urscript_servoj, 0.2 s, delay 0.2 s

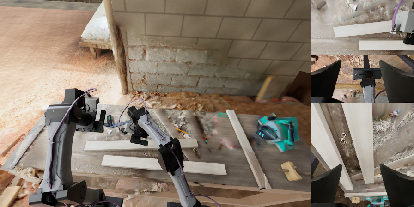R joints 40 134 129 -85 -1 -49, 346 28 113, -1 3 -100, 100 -3 -1, 87. L joints 12 86 110 -88 5 10, 273 277 313, 46 1 -89, 1 -100 0, 87. Camera -48 -34 894, 67 3 -75, 7 -100 3
servoj([0.6903, 2.3340, 2.2507, -1.4759, -0.0228, -0.8539]) # right
rq_move(0) # right
servoj([0.2079, 1.4938, 1.9199, -1.5303, 0.0891, 0.1752]) # left
rq_move(0) # left

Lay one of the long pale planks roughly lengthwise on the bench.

servoj([0.7460, 2.4394, 2.2694, -1.4023, -0.0060, -0.9374]) # right
